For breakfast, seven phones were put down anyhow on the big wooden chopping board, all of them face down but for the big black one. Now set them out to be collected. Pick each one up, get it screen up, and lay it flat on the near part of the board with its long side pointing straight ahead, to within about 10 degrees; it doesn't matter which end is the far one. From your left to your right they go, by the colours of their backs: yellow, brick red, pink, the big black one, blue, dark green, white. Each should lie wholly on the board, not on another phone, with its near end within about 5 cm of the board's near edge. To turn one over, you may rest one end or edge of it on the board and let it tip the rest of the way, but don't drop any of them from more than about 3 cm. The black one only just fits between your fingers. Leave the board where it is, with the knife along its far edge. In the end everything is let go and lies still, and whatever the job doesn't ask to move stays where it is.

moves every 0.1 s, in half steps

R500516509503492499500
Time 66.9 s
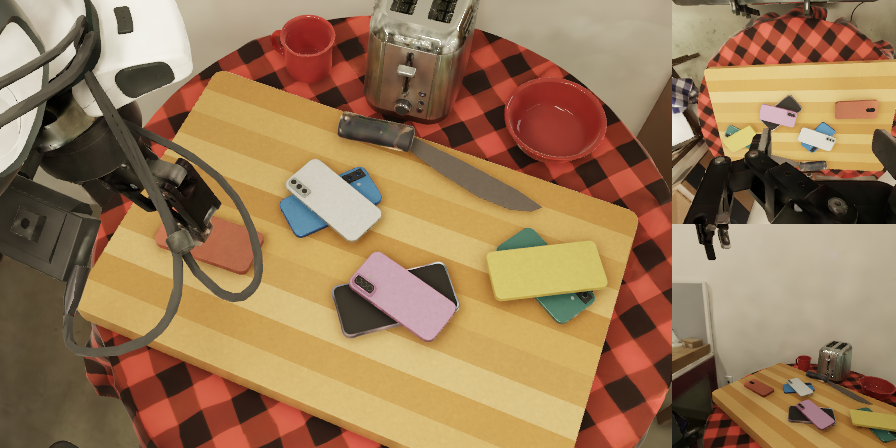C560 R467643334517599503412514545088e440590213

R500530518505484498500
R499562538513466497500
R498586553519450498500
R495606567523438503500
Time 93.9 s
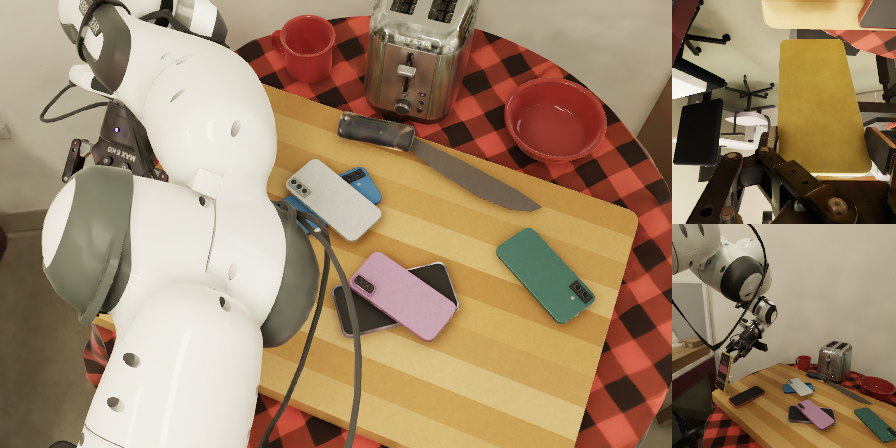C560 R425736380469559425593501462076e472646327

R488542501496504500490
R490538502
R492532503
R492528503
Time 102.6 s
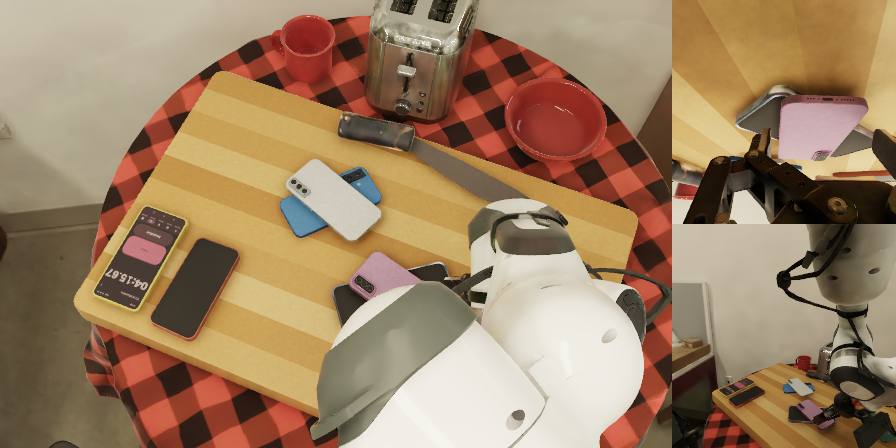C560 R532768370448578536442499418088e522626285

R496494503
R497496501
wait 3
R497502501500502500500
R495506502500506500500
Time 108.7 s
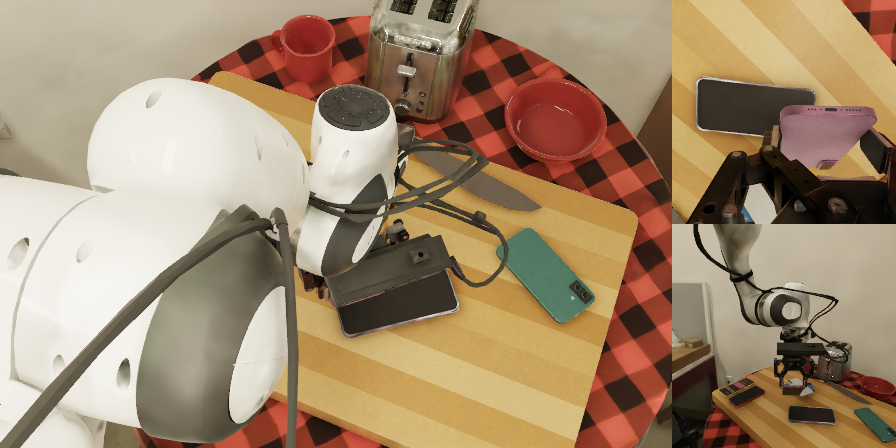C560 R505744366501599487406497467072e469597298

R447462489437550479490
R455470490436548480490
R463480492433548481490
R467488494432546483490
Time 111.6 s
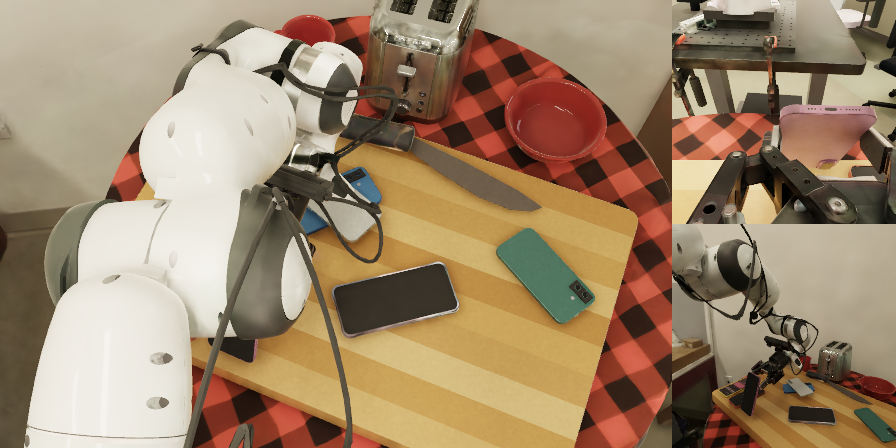C560 R469745360462536415409499540072e470652328

R504498497
hold
hold
hold
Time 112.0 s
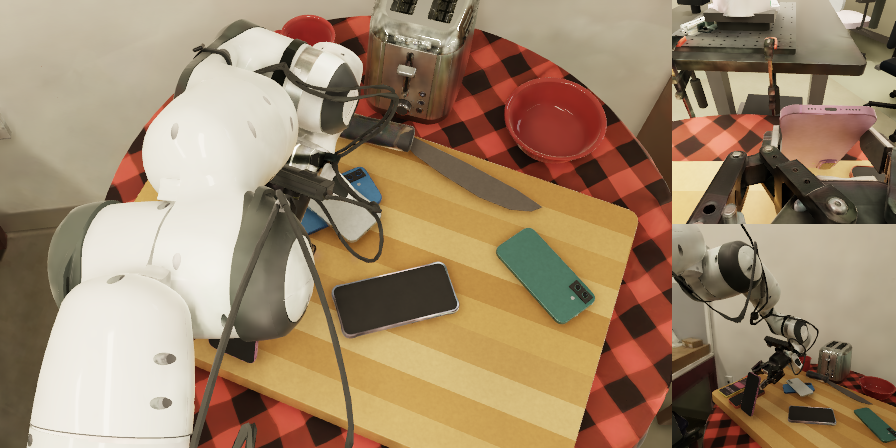C560 R469745360462536414408500540072e470652328

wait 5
R501504498
R504508497
R504514497
R504520497
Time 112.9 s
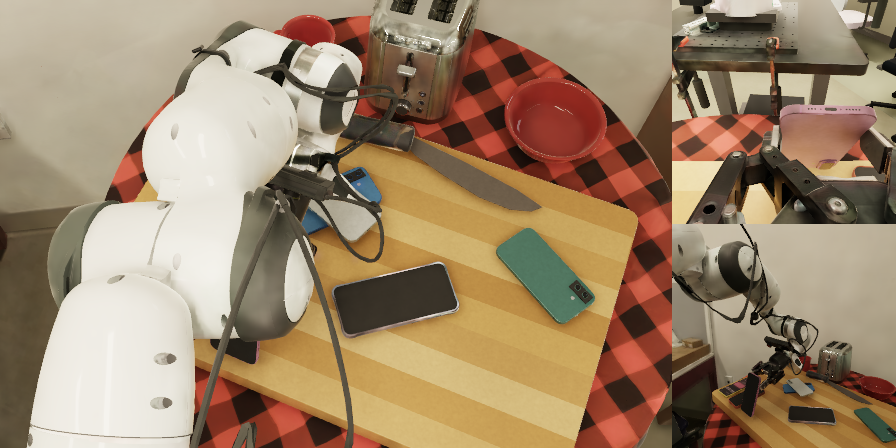C560 R469745360463535414408500540072e470653328

R504522497
R504524500
R505520503502500501516
R504516505503500499516
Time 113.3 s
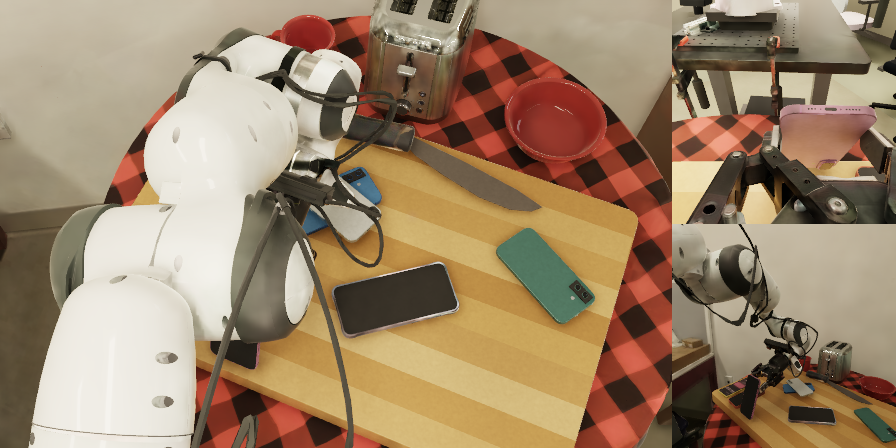C560 R469747359463534414408501539075e470654329

R506512505503500499516
R506510505503500499510
R504510505
R504510505
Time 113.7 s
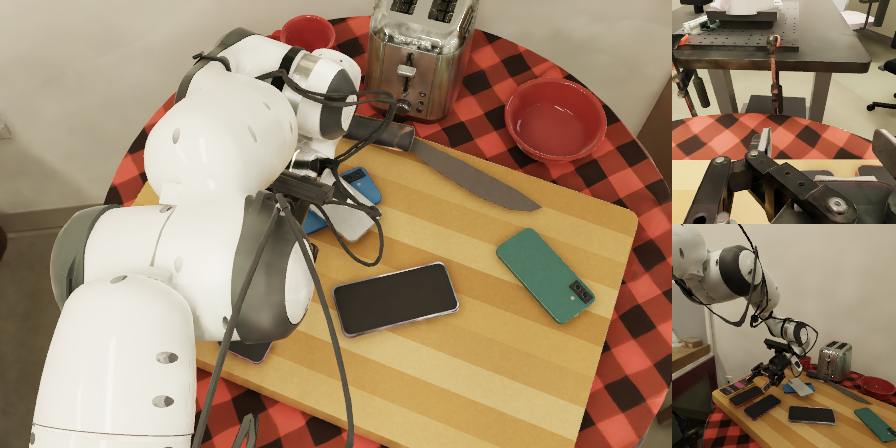C560 R469747359463535414408501539088e470654329

R505510503
R504510502
R504508502
R504506502
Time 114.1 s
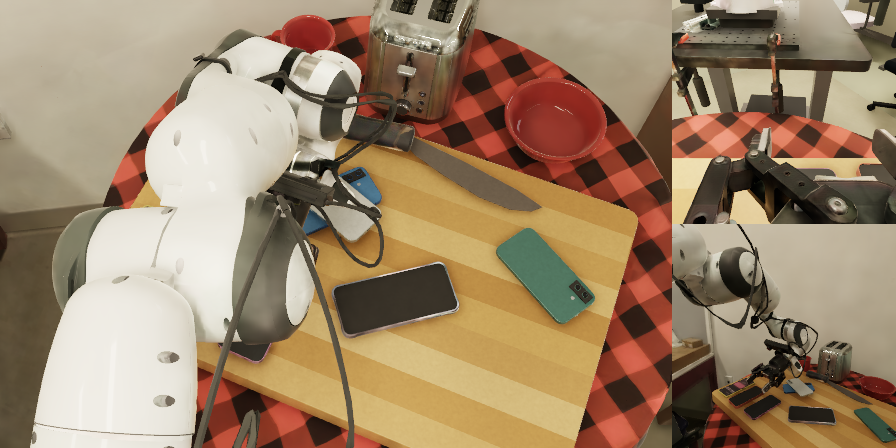C560 R469748359463535414408501539088e470655329

R503504504
R503492504
R501482503
R503462504
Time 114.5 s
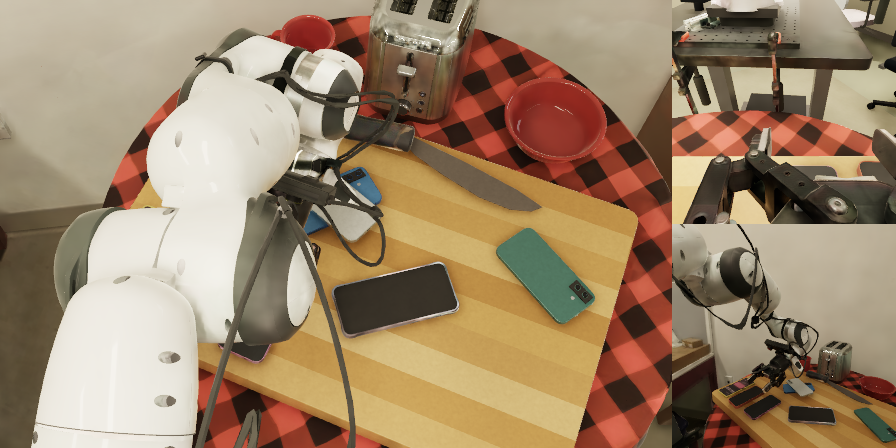C560 R470748360464535414408501539088e470655329

R502440505
R510428519503522499500
R520424531504544500500
R528438541505568498500
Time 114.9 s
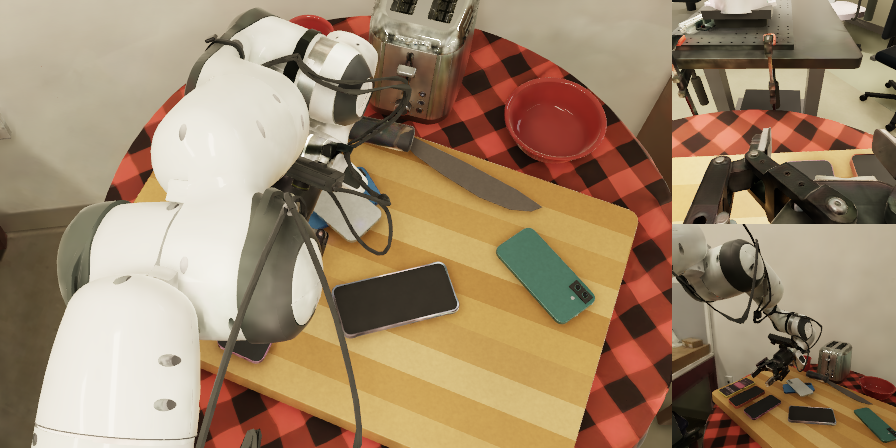C560 R473742364457539419412501547088e473651328

R532456548507586499500
R534478551506594497500
R530494556507598495500
R524502558504596493500
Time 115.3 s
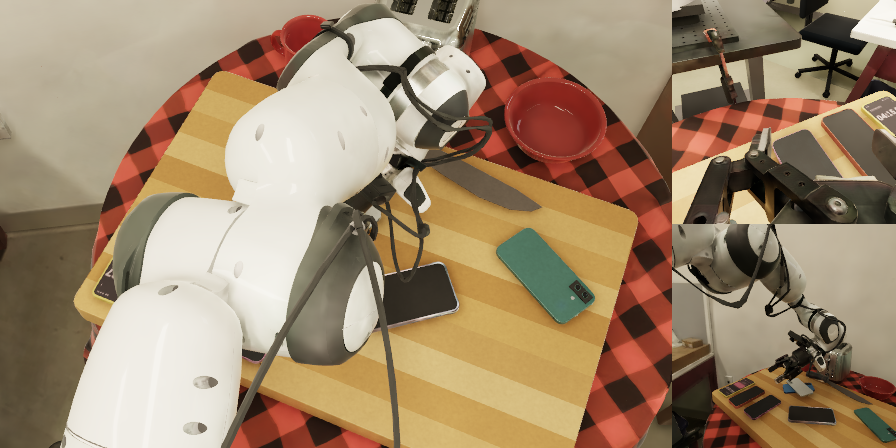C560 R481741374428544447441499580088e485645324

R521506560502596492500
R520508562500594491500
R523510564498594490500
R527514566497596489500
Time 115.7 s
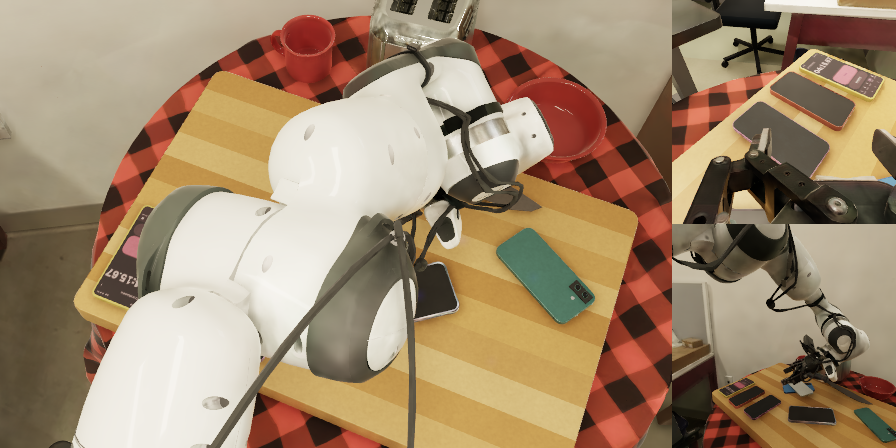C560 R489746385415550485482498598088e490639320

R530516565497596489500
R533522562494596490500
R537524559493594492500
R540532559490592493500
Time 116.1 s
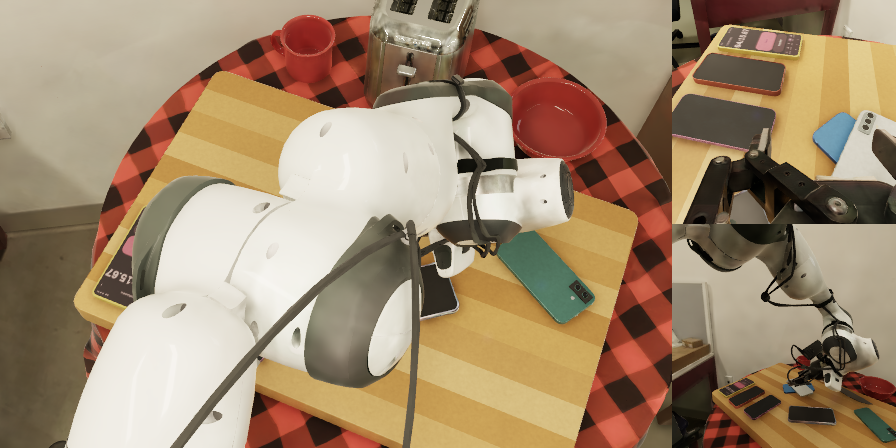C560 R497753398421556525528498596088e490634318

R538536558490590493500
R530542551491580495500
R523546543490570497500e492484498
R514542530491548500500
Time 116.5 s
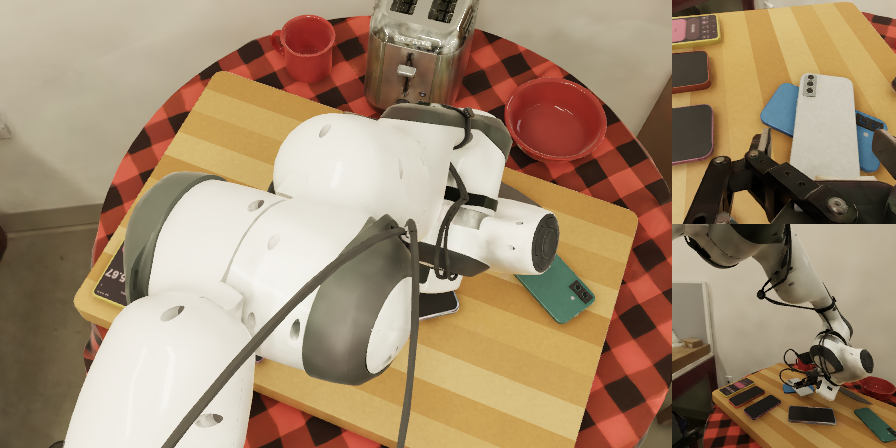C560 R504761408437559551561497579088e489633318

R508540520492530503500
R506532510494518503500
R507528508495512504500
R505518507498510504500
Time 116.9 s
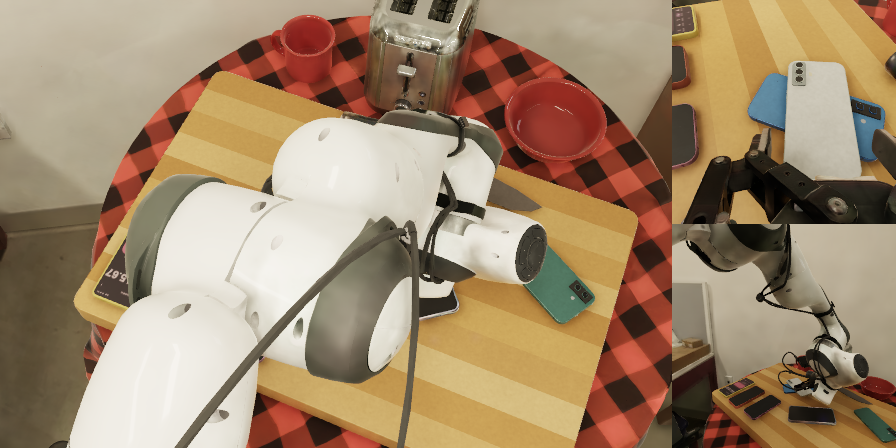C560 R505766409441561553566499575088e489635319

R501510507498510504500
R499504506498508504500
R497502505498508504500
R496500503498508504500
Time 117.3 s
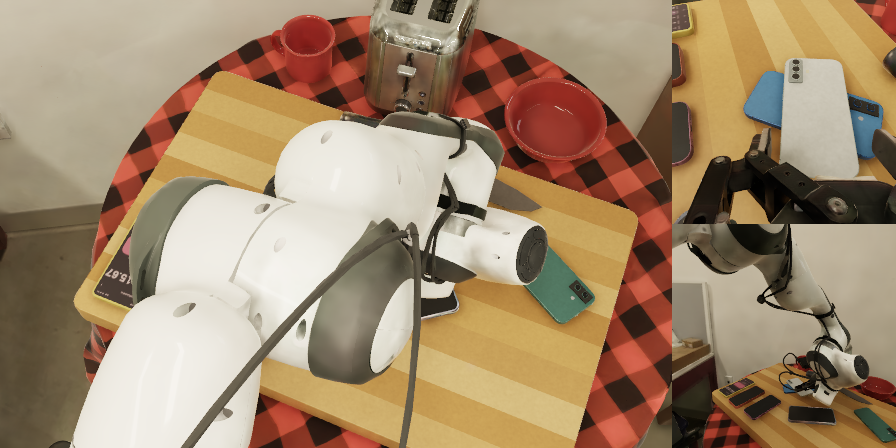C560 R506767410441561554567499574088e490636319

R496502503498508504500
R496502500498506504500
R496500498
R497500496
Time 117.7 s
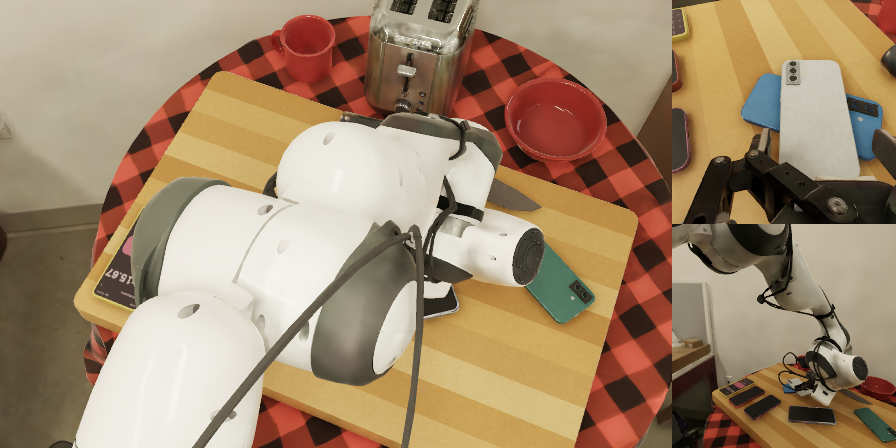C560 R506767410442560555569500573088e490636319

R498498495
R498498495
R498498495
R497498496
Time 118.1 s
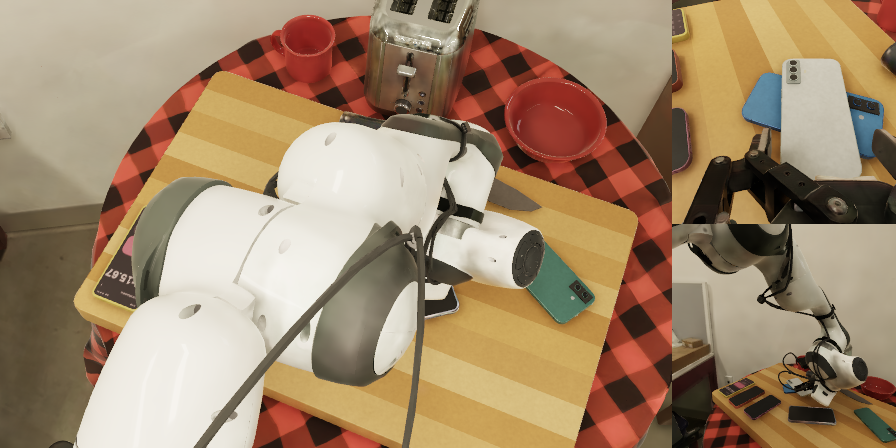C560 R506767410442560555569501572088e490636319

R498496499
R498496499
R500496500
R500496500
R500496500
R500496500
R500496500
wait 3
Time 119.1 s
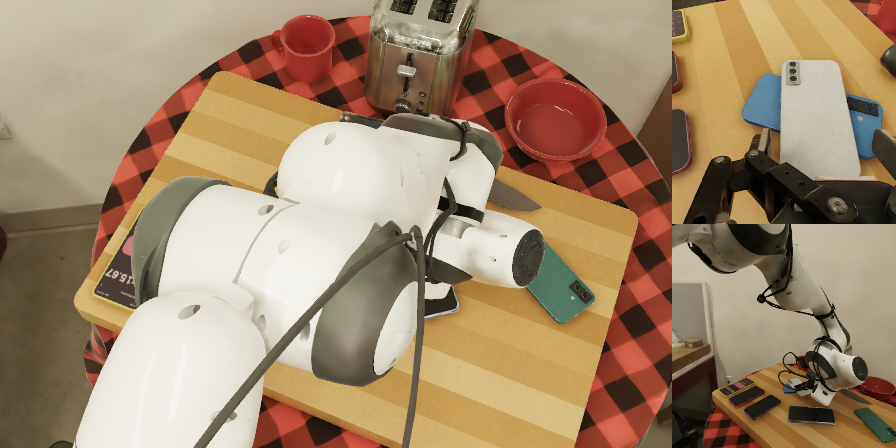C560 R506767410442560555569501572088e490636319

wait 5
R500506500
R501512498
R501514498
R502520501
R502524501
R503526504
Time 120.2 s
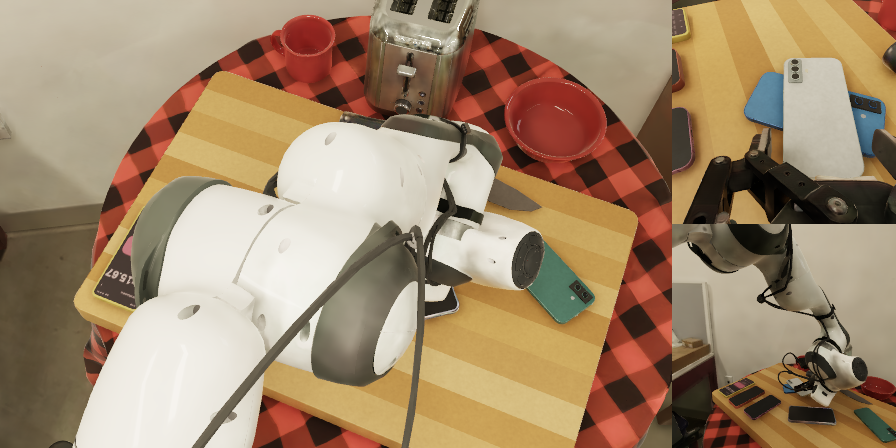C560 R505768409442560555569501572088e490636319

R503524504
R503522504
R503518506
R503516506
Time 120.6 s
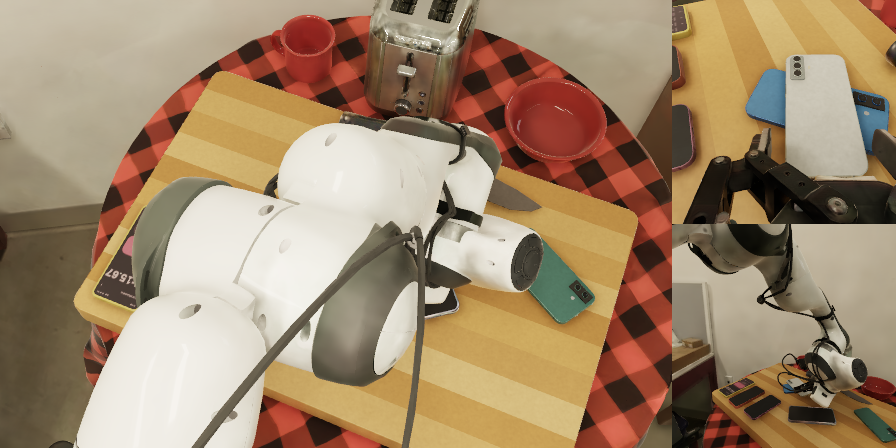C560 R505768409442561554569501572088e490637319

R504516509
R504514509
R504512509
R504508509
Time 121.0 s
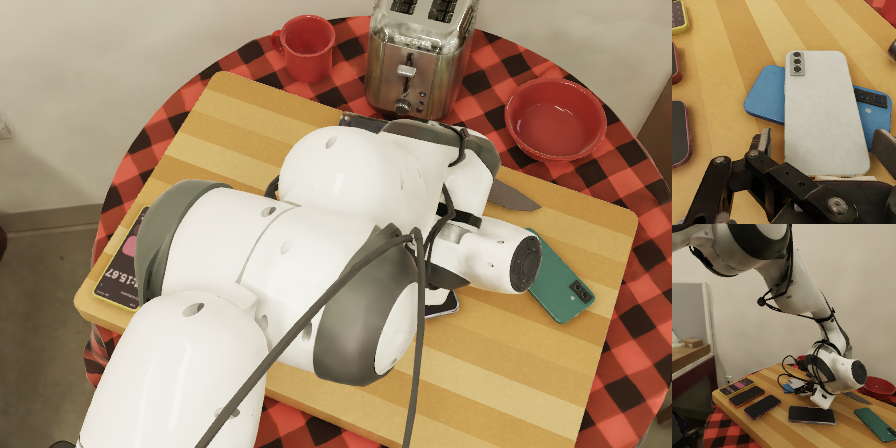C560 R505770409442561554569501572088e491638320

R503502506
R503500504
hold
hold
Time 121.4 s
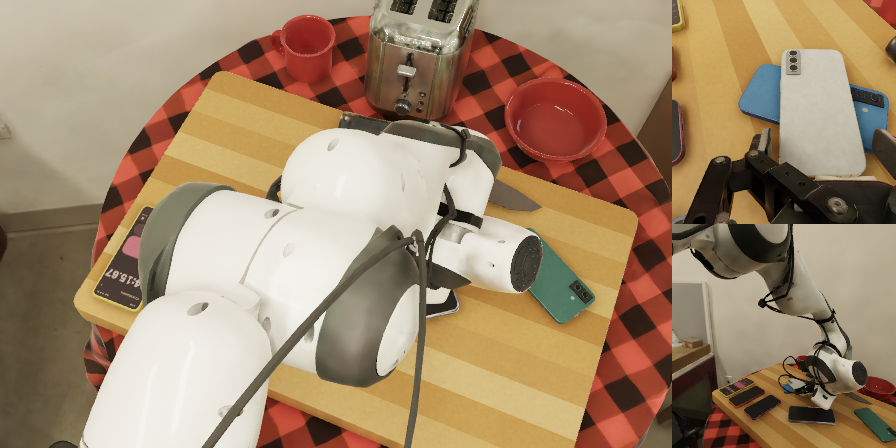C560 R506771410442560555569500572088e491639320

hold
hold
R498498499
R499498497
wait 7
R499498497
R497498496
R496498498500500500460
R496498498500500500460
